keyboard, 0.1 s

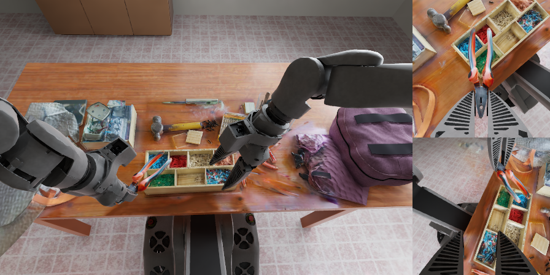R 58 577 233, -41 89 -18, -41 0 91, 70. L -196 617 191, 10 98 14, 79 1 -62, 26. Camera 742, 3 85 52, 100 -3 0

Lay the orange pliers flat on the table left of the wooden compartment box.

R> z2 L> a12 f1 w2 q3 x26
